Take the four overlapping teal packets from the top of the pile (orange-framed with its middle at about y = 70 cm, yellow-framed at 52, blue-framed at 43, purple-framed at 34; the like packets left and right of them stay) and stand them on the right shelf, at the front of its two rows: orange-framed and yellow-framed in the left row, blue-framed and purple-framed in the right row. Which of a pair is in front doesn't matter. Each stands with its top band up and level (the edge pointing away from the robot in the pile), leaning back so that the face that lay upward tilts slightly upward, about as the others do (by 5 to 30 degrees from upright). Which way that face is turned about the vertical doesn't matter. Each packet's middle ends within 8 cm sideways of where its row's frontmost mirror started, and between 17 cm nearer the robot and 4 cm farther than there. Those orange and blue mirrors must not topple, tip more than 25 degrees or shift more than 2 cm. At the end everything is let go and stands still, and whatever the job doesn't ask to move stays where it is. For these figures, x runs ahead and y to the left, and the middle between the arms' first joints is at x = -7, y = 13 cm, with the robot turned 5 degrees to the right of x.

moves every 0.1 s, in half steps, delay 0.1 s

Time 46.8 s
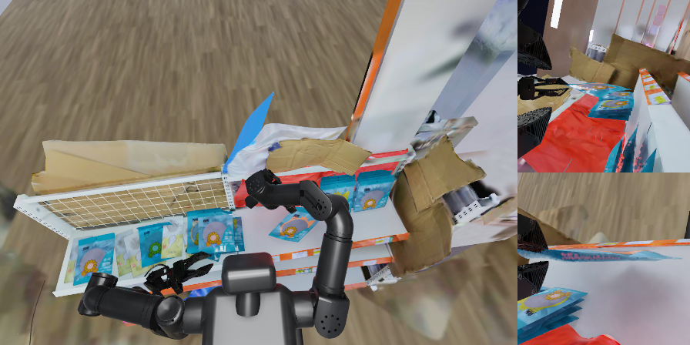C556 R538774384561579490482526595011e549684342 L443804339593496535468531589047e359740290

R580548527513492449491
R590558532511492453491
R599558541511492457491
R605552545508496466491e504582532
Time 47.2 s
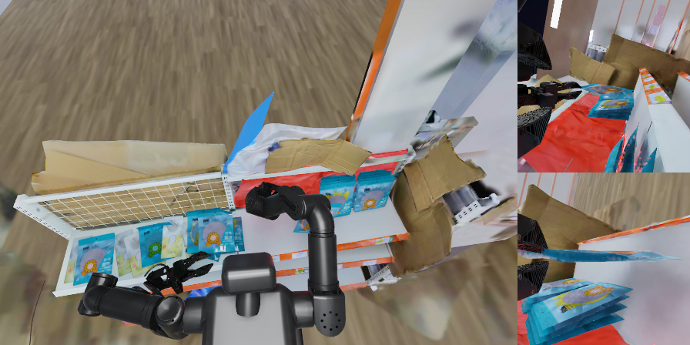C556 R555783392584554502484521597011e537692347 L443804340593496535467531589047e359740290

R605550543504498476491
R595538541503502484491
R584528538501500490491
R558518528e542532509
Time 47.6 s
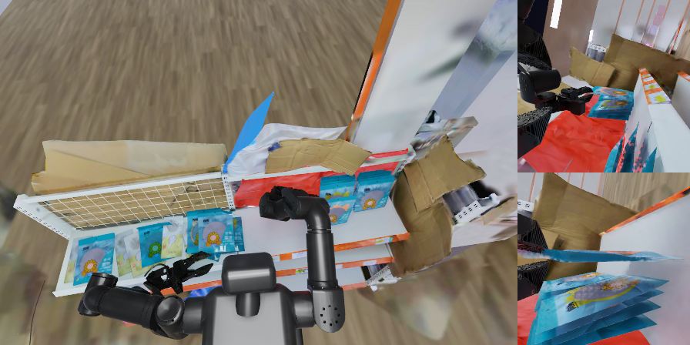C556 R575791402591540506485519597011e540705351 L443804340593496535468531589047e359740290

R539510515500502496490e538524507
R518508503
R504506500
hold
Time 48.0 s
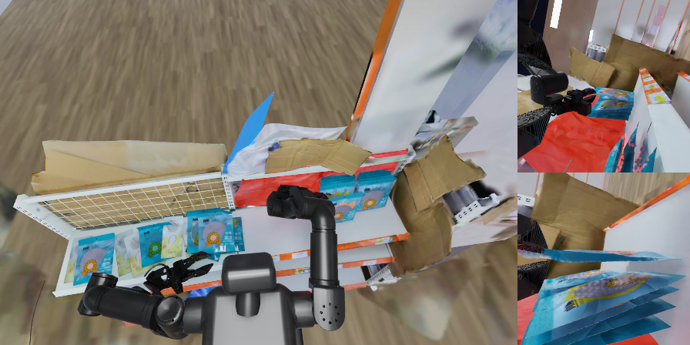C556 R581793405592538506486519597011e545709352 L443804340593496535468531589047e359740290

hold
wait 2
R497504510
R495508522
R494512526
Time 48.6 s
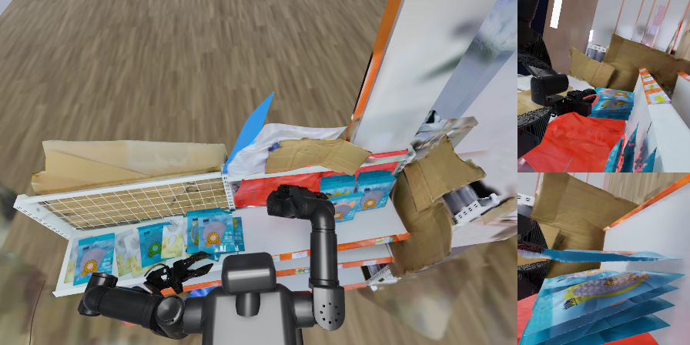C556 R581793406592538506486519597011e545711353 L443804340593496535468531589047e359740290

R492512526
R495512518e508524503
R497512512e510522503
R502514502498500502515
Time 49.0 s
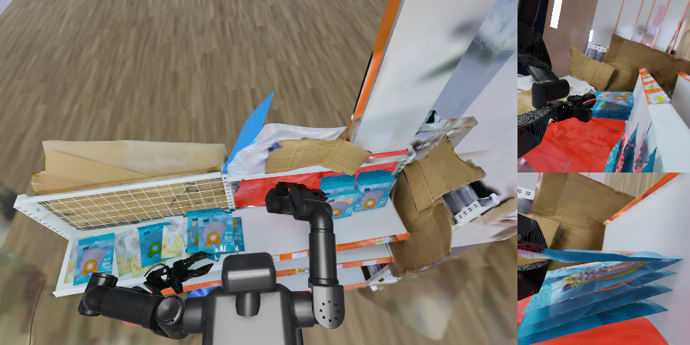C556 R580795411592538506486519597011e544715353 L443804340593496535468531589047e359740290

R500510502500500502515
R500504500500500500512
R500502498500500500505
hold
